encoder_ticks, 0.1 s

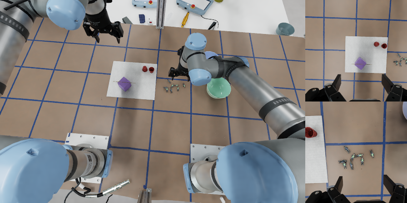R joints 101 -82 111 -120 -90 10, 475 -148 139, 1 0 -100, 1 -100 0, 88. L joints -92 -91 -86 -89 89 -4, 517 221 363, 7 -1 -100, 4 -100 1, 87. Camera 60 -9 883, 33 2 -94, 8 -100 1
3193,1112,3308,681,1021,2167,88,1003,1015,1073,1040,3066,1999,87

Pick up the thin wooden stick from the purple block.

3222,1125,3382,598,1021,2196,88,1003,1015,1073,1040,3066,1999,87
